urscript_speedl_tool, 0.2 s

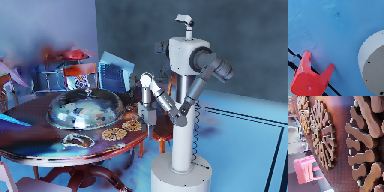R -103 821 2140, 0 47 -88, -1 88 47, 93. L 16 712 1329, 2 100 -1, -34 2 94, 94. Camera 882, 0 34 94, 100 0 0

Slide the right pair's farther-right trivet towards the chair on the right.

speedl(in_tool([-0.004, 0.021, -0.038, 0.00, 0.00, 0.00]), a=5) # right
rq_move(0) # right
speedl(in_tool([0.000, 0.000, 0.000, 0.00, 0.00, 0.00]), a=5) # left
rq_move(0) # left
